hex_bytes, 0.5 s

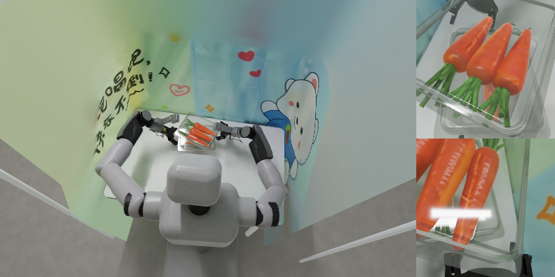R 71 1253 747, -60 67 44, 23 -38 89, 70. L -166 1269 708, 63 78 1, 2 -1 -100, 70. Camera 1319, 1 87 48, 100 -1 0

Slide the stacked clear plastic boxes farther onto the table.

8569C793B79A81175B00079463A7B184B80F7B3000
